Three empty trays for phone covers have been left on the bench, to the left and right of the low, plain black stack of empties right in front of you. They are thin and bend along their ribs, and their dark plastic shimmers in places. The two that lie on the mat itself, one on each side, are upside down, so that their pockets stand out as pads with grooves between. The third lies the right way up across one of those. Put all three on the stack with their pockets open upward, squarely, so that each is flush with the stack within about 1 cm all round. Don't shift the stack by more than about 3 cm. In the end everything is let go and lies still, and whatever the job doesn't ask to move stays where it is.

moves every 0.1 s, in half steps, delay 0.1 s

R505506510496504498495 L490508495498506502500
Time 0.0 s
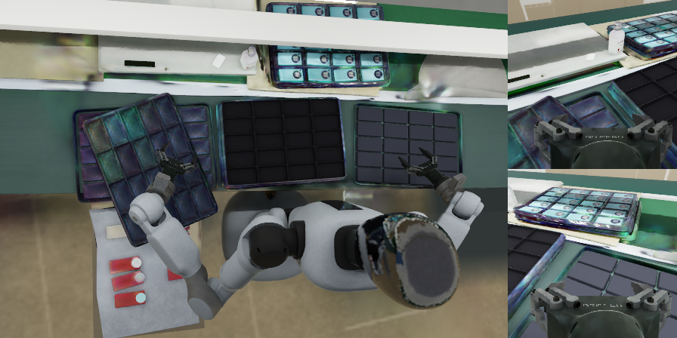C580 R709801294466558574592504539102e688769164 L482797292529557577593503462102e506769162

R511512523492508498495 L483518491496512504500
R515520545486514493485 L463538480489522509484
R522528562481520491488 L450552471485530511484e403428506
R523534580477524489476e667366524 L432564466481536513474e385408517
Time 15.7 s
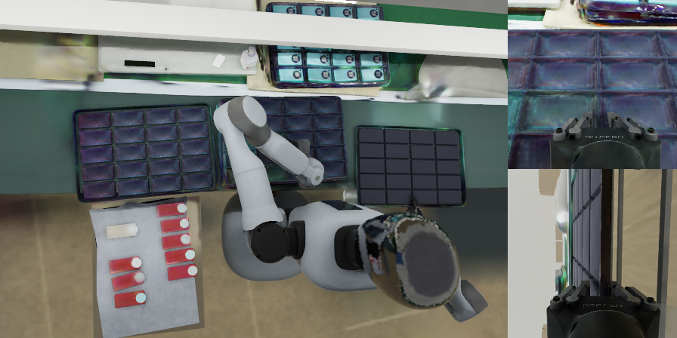C580 R739840248502525597500597475024e710738158 L586829306496585552600500508025e520711300

R500504498498500500477
R500504498
R500504498
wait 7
R500482500 L500482502
R498462502 L500462504
R498428504 L495442514500500500505
R498404508 L485434519498500500505
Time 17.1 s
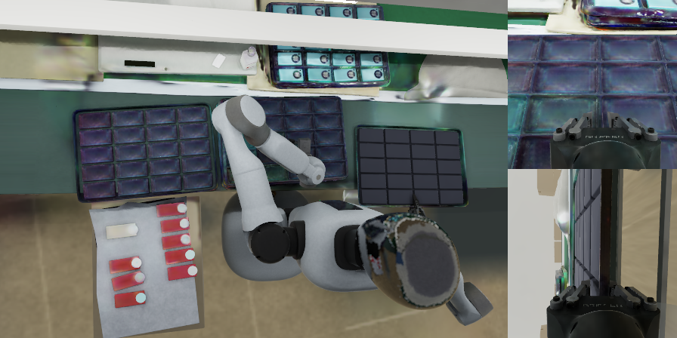C580 R739834248503526596500596474021e711730157 L585823307495586551600501508026e515707298

R497392510502498500480e499404478 L454454533496496500500
R497392510502498498483e491406477 L429476542496494502500
R511390511501500484487 L405490550494492504491
R523388515502500472489 L394492558492492503491
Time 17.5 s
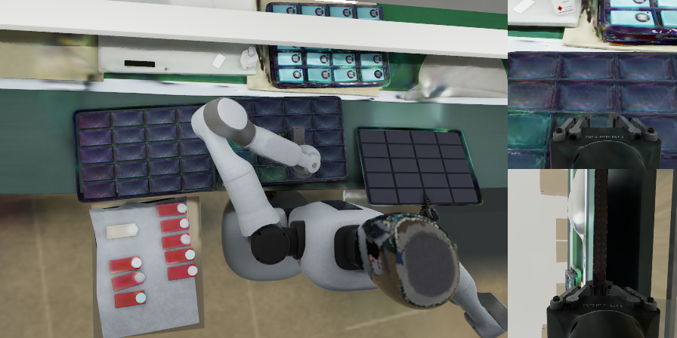C580 R740814249504528596505596472012e711713153 L571816314492588547599503511028e500700291

R533386524506498462489 L386494563494490504488
R537392524507498456489 L388492565494490504493e412492430
R540394527505500456490 L388494563494490504491e422498431
R538394526505498456490 L388492565494490502493
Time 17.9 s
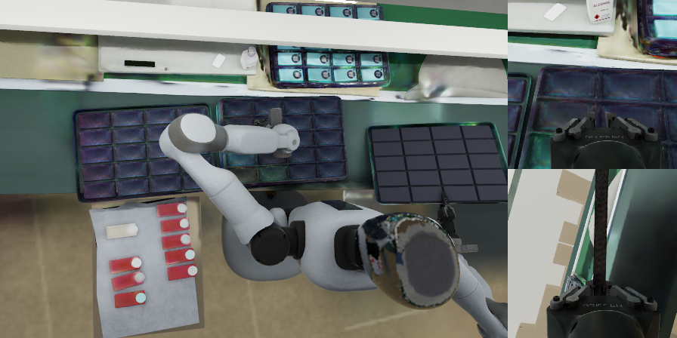C580 R749794253512525596533590472012e707699151 L548816326487590541598507516015e483696278

R535396524505496454490 L384496559494492504493
R533404520505498454490 L380500557494490504500
R527414518505498456490 L379506549494490504492
R521424515505496456490 L375508546494488506494
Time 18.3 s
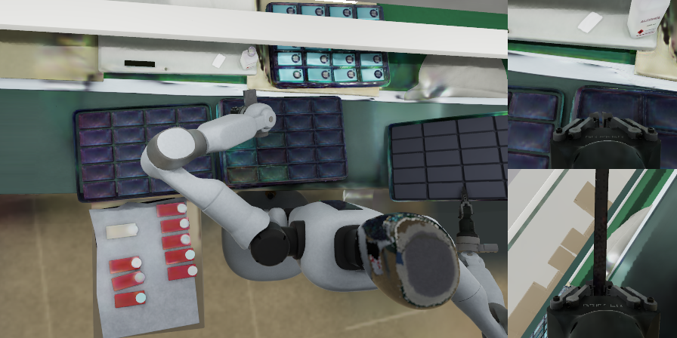C580 R756777256518520596561575473012e702691149 L524816336483592535597510521002e473696267

R515436509503496456490 L374514536494490506500
R514444505501496456490 L372516532494490504500e474518466
R508452502501496456490 L371524520494490504500e478520469
R506458502501496456490 L373528516494490504500
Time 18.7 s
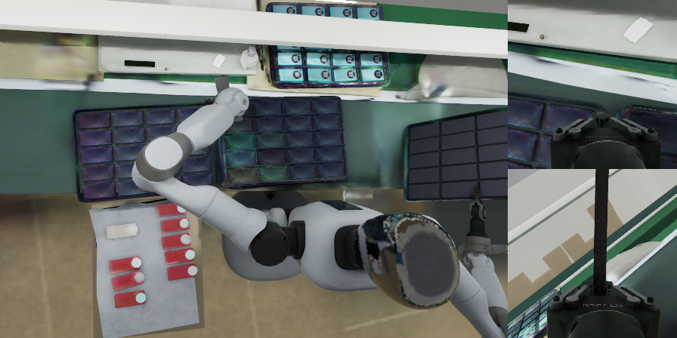C580 R760767256522514597583550474012e699688147 L499820341478593529596515526000e469697261

R500468500499496456490 L373534506492490505500
R498470498497496456490 L370536504492490505500
R498478498495496458490e469518476 L372536500492490505500
R498482498495498458490e464530470 L370534500494488506500
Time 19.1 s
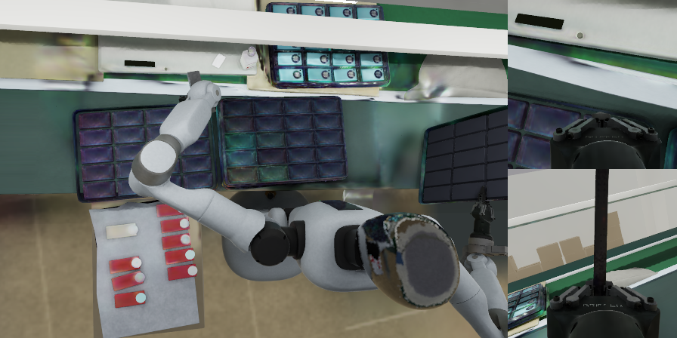C580 R761764255524512596595519474012e697688146 L474827342474594521593519530000e467700259

R500480496495500458490 L374534500494490504500
R496486498493498457490 L374534500492490505500e514506527
R494496500489498457490e471522480 L390528501494492506500e520504533
R494504498487500459490e458538469 L410520504496494506500
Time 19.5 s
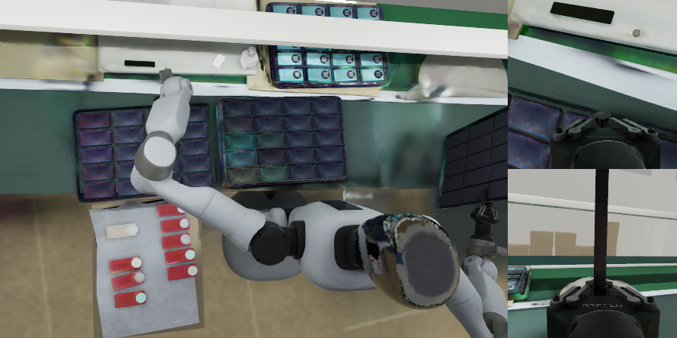C580 R762763253528512595596485474012e692690142 L451834342471594515591523534000e468703262

R498500498488502461490 L434514502498496504500
R496502500486502461490 L456510503498496502500
R492510500484502461490e448558469 L480504503e515492521
R492518500482500461490e438578466 L494500504e515484519
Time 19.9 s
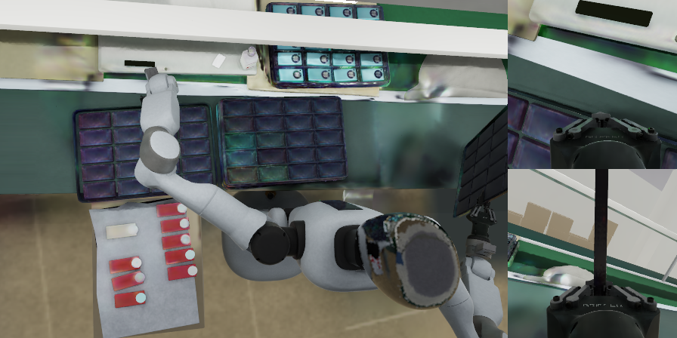C580 R762767252533515593586454477012e685698138 L441837341469594511590525536000e471704265

R496520500486500461490 L498496506
R496524502486496461490 L500496506
R492538501486492463490 L502498504
R494548500484490463490e482572497 L504498506e513484515
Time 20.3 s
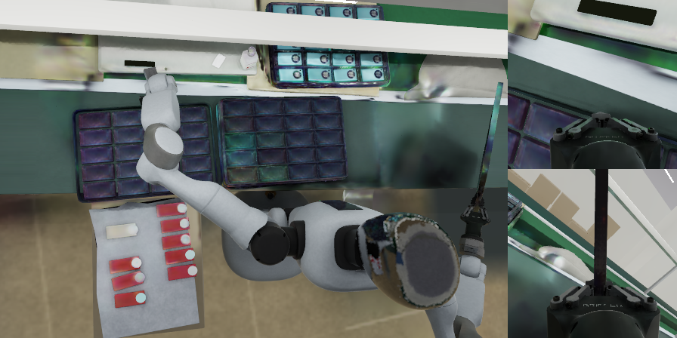C580 R762773251536516592568428486012e677711134 L441836341468594511590526536000e472702267

R496558498486486463490e492572501 L504498504e517482519
R498562500486484465490
R498572500484482467490
R496570504486480467490
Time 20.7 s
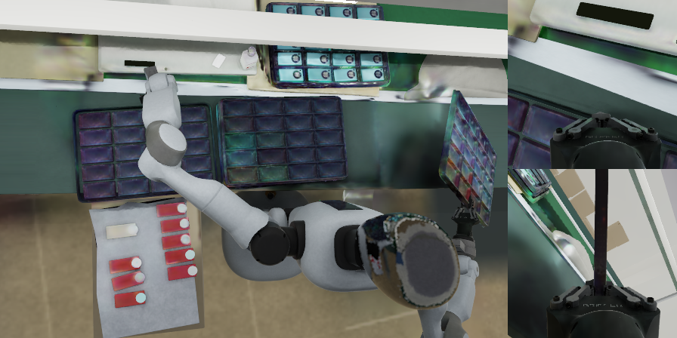C580 R761786250529518594546411503012e677724135 L441836342469594512590525536000e474700269

R498572504486478467490e533540518 Le517484517
R498574502486478467490e545522521 Le519482519
R496578502484478467490 L498498502
R496578500484480467490
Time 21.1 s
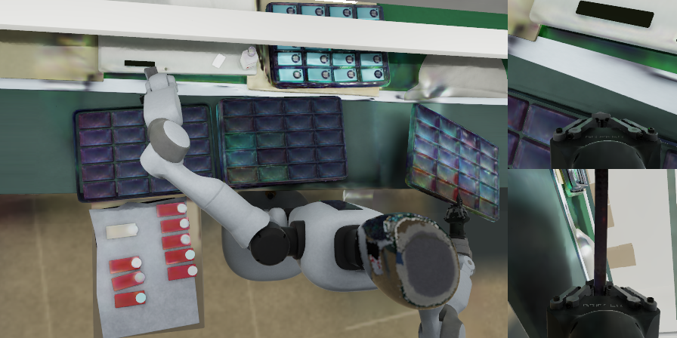C580 R759801250518522596519404519012e683732139 L441836342469594512590526536000e476699271

R500580500490484475490e551514525
R504584500491488483490e564502530
R498596496491492491490 Le515488515
R500590494 Le515486515
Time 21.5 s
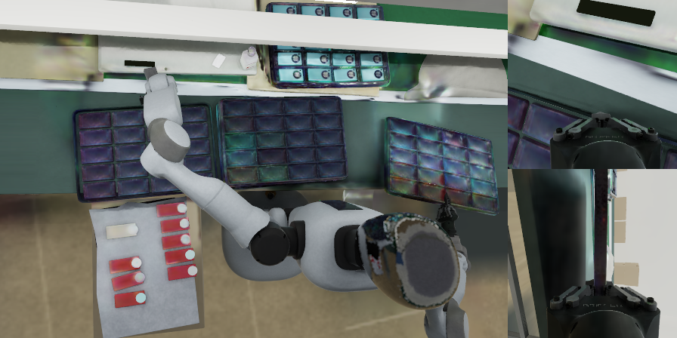C580 R759817250513526596503403525012e691737144 L442837341469594512590525536000e476699271

R502580494500502502507e536526530 L498496502
R504570496e542514531
R500574494494500500514
R499576492
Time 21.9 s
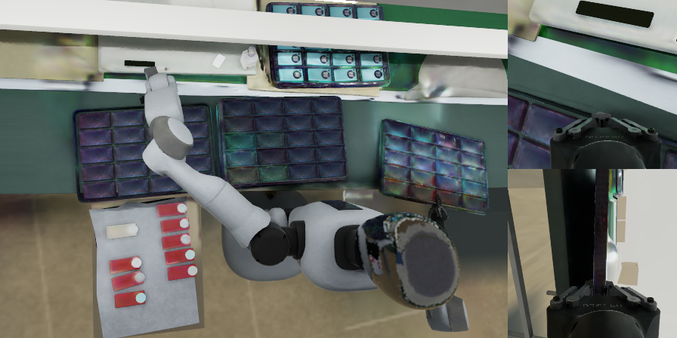C580 R760831249514524596503403524017e696743150 L441836341469594512590525536000e477698273

R500560494
R504544498498500502496e522516525
R502524500498500502495e521502515 Le509494509
R500512500 Le507494508
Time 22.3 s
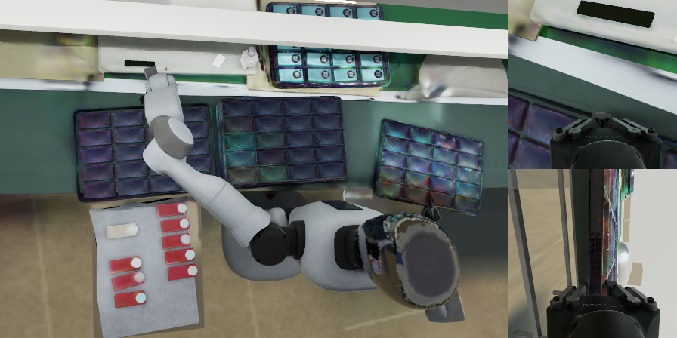C580 R759839248513525596504403525022e698747153 L442836341469594512590525536000e478697273

R500506500
R500506500
R500506500
R500504500
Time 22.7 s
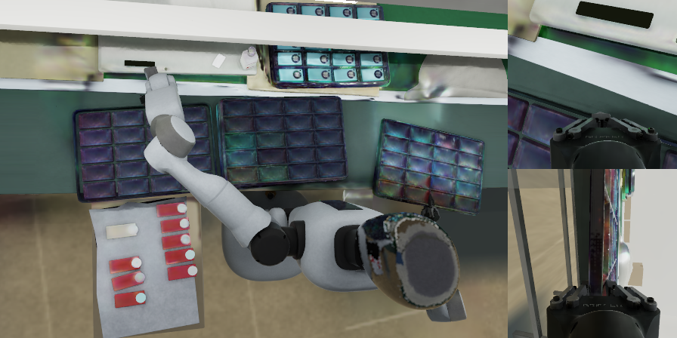C580 R759839248513525596504403525023e699747154 L442836342469594512590525536000e479697274

hold
hold
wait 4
L500506500
L500510500
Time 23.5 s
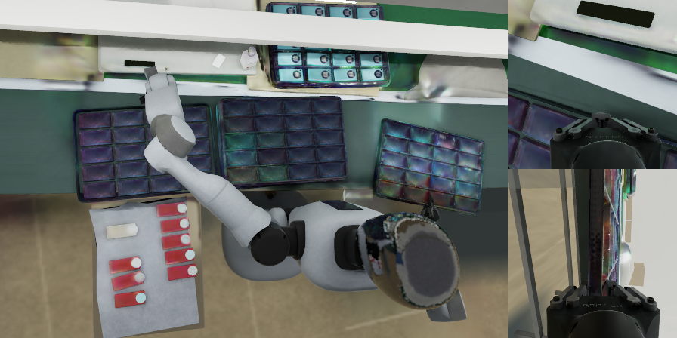C580 R760839248513526596504403525023e699747154 L441836342469594512590525536000e479697274

L498512498
L498510498500502500500
L500510500
L500512498
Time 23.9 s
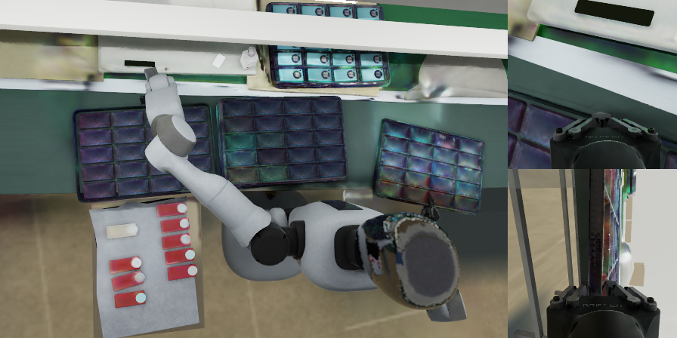C580 R760839248513526596504403526023e699747154 L441838342469594513590525535000e479698274

L500512498
L500510500
L498510500
L498510498
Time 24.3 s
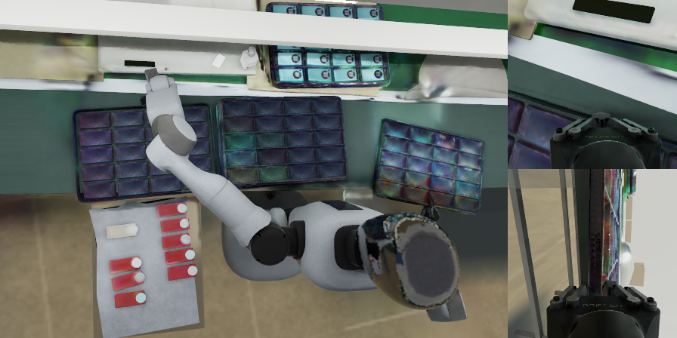C580 R760839248513526596504403526023e699747154 L441840342469594512590525535000e479699275

L500508498
L502508500
L500508500
L500508498
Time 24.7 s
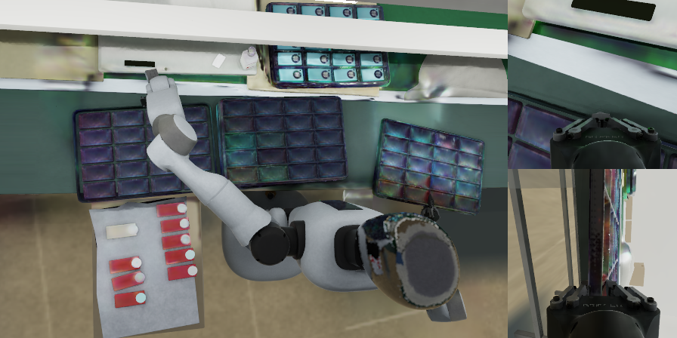C580 R760839248513526596504403526023e699747154 L441841342469594512590525535000e480700275

L500508498
L500508498
L500510498
L500500500
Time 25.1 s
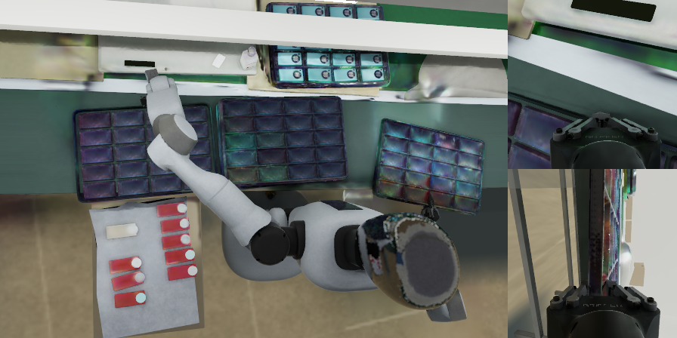C580 R760839248513526596504403526023e699747154 L441841343468594513590525535000e480701276

L500500500
hold
hold
L500504496
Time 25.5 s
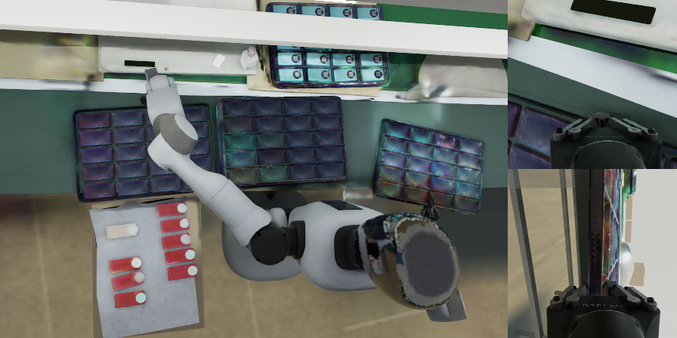C580 R760839248513526596504403526023e699747154 L441841343469594513590525535000e480701276

L500504496
hold
hold
R500506500500500500519 L501498482
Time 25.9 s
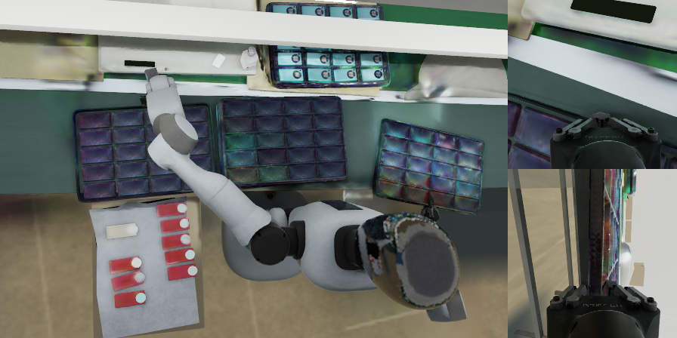C580 R760839248513526596504403526023e699747154 L441841343469594513590525535000e479700275

R500512500500500500519 L502494464
R499510482502500500521 L502496440
R496508464502500500511 L504500428
R494508436500502500506e506482494 L507504420
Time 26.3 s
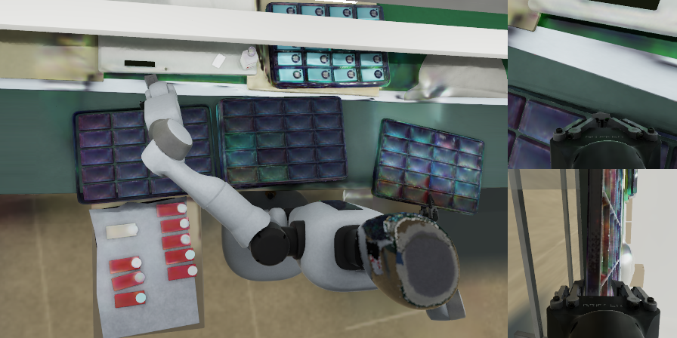C580 R759841245512526596503403525047e699747154 L441840334468594514590525536000e475697270

R489504417e505476490 L509504422
R489500417496502504500 L510504440
R494490432494502506500 L509506454
R496464460489506513495 L506504474
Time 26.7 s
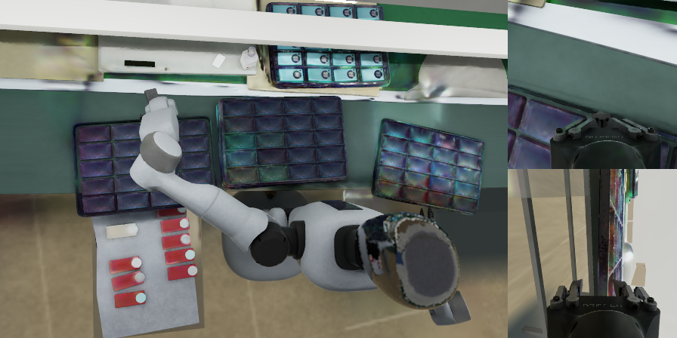C580 R757841230513528595506404528049e700739151 L442840323469594514590525535000e471693263

R501440486485510521495 L501504484
R496418508480510529490e529350482 L501482490
R493410516476510533492e546328505 L500462492
R488438533480514535493 L500448494502496498514
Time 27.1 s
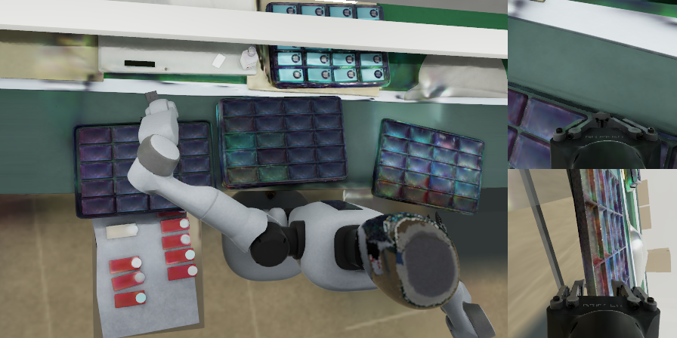C580 R759828228515546588528413541039e703719148 L442837321469594512590525535000e469691258

R491464550484522535500 L501446490506494496505
R494490564488526535500e542436541 L502468460513488489505e467476418
R500502572490530535500e547458547 L508488436519484483500e457492387
R499512574490530535500 L512500409525478478506
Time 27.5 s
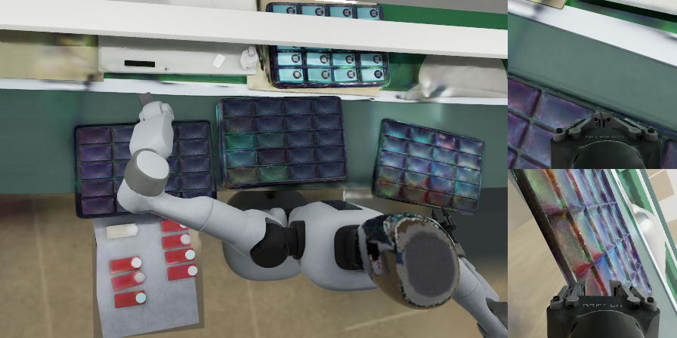C580 R759826238519559578558429540036e711701154 L441829314473595518588516545004e464685245

R501510576490530533500 L518502403530476474507
R499504548495518520500 L518504433519484483505
R497502550497518520500 L509500426517482483507
R509514553490530529500 L511494417530476476506
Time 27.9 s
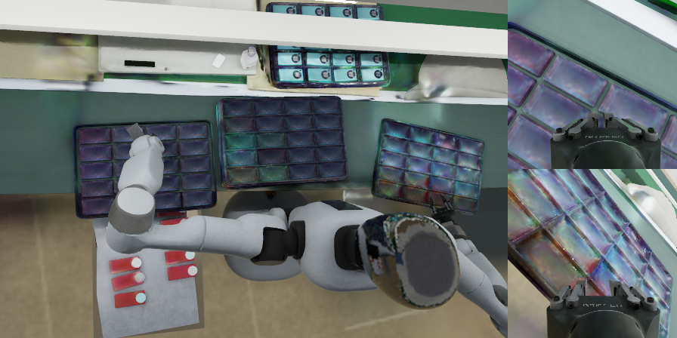C580 R760829247521569570578445531036e718699161 L444829301485593533581492558011e461681228

R507508579492532532500 L501502382528472476510
R507506579492532532500 L509504380528472474507
R507510575490532533500 L505500386530472474510
R509508579492532534500 L505500386530472474507
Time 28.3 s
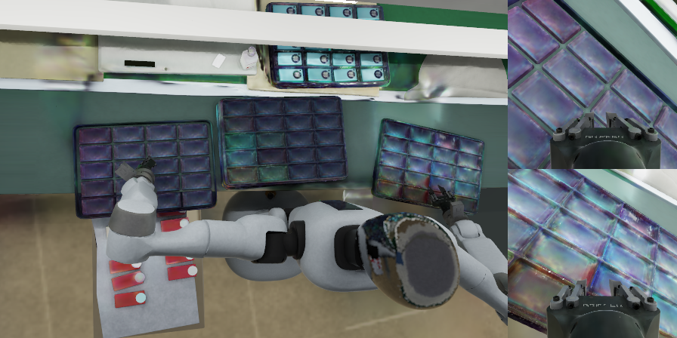C580 R760832262517579559594470513036e723701168 L444828278493585552564463568022e462676223

R513506575492532532500 L505502388530472474510e482536463
R516508571490532529500e536520560 L501502388530472474507e478552461
R516506563492528526500e532514560 L499500392530472476510
R513506553495522520500 L499502390530472476507
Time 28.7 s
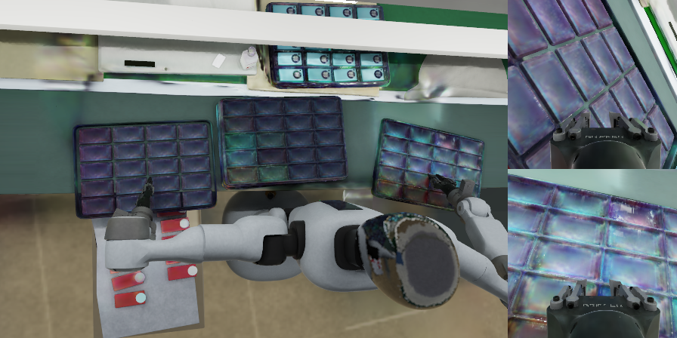C580 R761834275510586550599493492036e730705178 L446827256497571570539436567033e459684215

R514504531495516514500 L501502392530472474509
R510502525498510508500 L501500388534470472506e495582379
R509500513500506504500 L507502382538468470509e506590364
R506498506 L512506372540466466506e526594337
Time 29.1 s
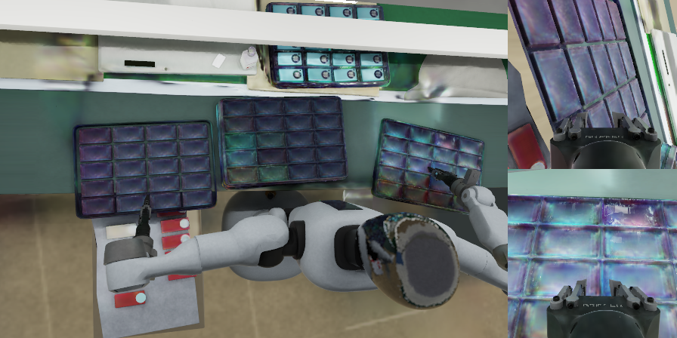C580 R762835280507588547599500484036e733707183 L444825240494559580520422559043e459695198

R506500498 L515510383536470468507e543586326
R504500500 L520518397532474470500e556582333
R504498500 L514520433521482481500e552558379
L500508470510490493500
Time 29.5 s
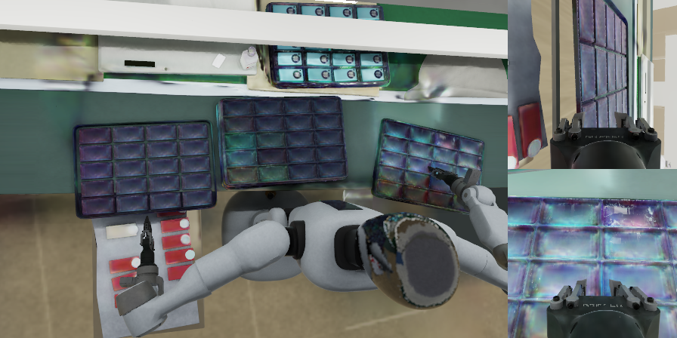C580 R763835280507588547599500484036e733707184 L447826220489544589496410544049e465705175

L494500494
Le511502483
Le509500487
hold
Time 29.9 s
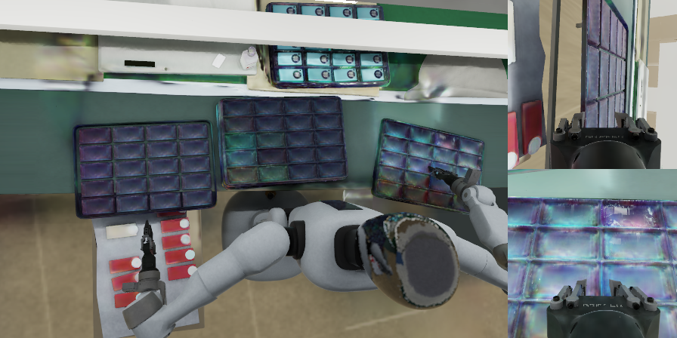C580 R763835280507588547599500484036e733707184 L446826219488543590494410542049e469708168

hold
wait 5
R504504502
R506508502498502498500
R506510502
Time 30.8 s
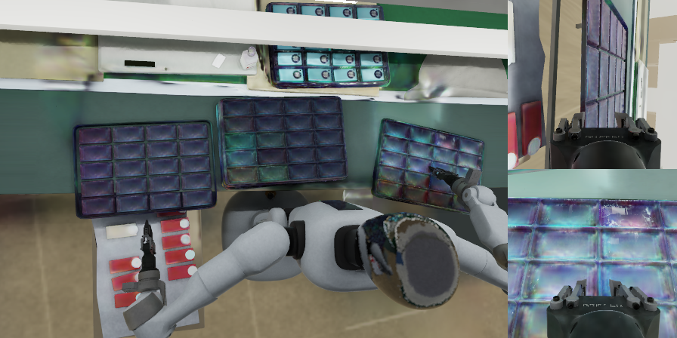C580 R765835280509588546598499482036e733707184 L446826220488543590494410542049e469708168

R502510502
R502508500
R500510500
R496512502
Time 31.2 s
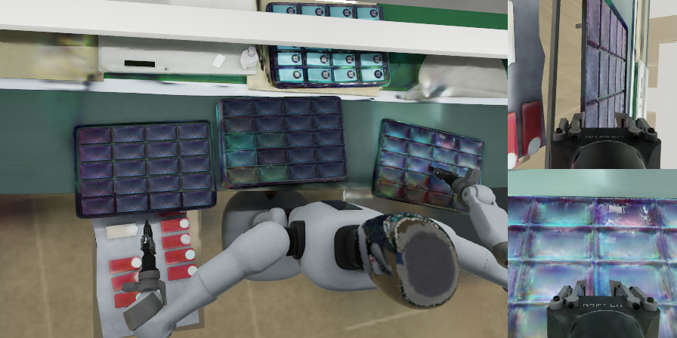C580 R765837280509588546598499482036e734708186 L446826220488543590494410542049e469708168

R496514500
R498512500
R498510500
R498510502
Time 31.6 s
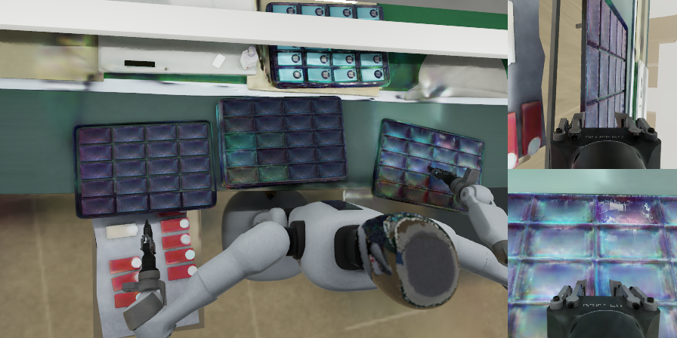C580 R765838280509588546598499482036e734708187 L446826220488543590494409542049e469708168

R498510500
R498508500
R498508500
R500500500
